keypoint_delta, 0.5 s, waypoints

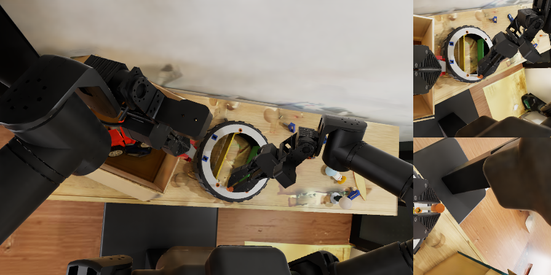R 324 826 -81, -48 71 -51, -72 2 69, 14. L 120 600 28, 52 82 -24, -42 0 -91, 0. Camera 1019, 28 96 7, 96 -28 0

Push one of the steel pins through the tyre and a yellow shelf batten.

R495504502497500502503499496 L500500500
